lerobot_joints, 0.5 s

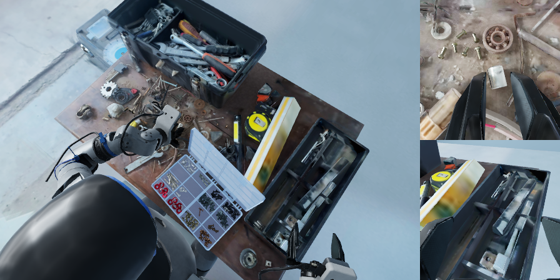R joints 5 -20 -56 -35 15 53 71, 228 -277 142, 89 36 -27, 36 -93 -4, 82. L joints -9 51 -10 -32 -87 48 57, 275 173 14, 70 1 -72, 3 -100 1, 21. Camera 116 -68 680, 26 19 -95, 60 -80 0
{"right_j1.pos": 4.6, "right_j2.pos": -20.4, "right_j3.pos": -56.4, "right_j4.pos": -34.6, "right_j5.pos": 14.8, "right_j6.pos": 52.8, "right_j7.pos": 71.3, "right_grip.pos": 100, "left_j1.pos": -8.6, "left_j2.pos": 50.6, "left_j3.pos": -10.2, "left_j4.pos": -31.7, "left_j5.pos": -87.5, "left_j6.pos": 48.3, "left_j7.pos": 57.4, "left_grip.pos": 26}

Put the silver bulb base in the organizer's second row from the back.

{"right_j1.pos": 4.6, "right_j2.pos": -20.4, "right_j3.pos": -56.4, "right_j4.pos": -34.6, "right_j5.pos": 14.8, "right_j6.pos": 52.8, "right_j7.pos": 71.3, "right_grip.pos": 100, "left_j1.pos": -7.9, "left_j2.pos": 50.3, "left_j3.pos": -10.9, "left_j4.pos": -30.8, "left_j5.pos": -85.2, "left_j6.pos": 47.8, "left_j7.pos": 55.8, "left_grip.pos": 23}
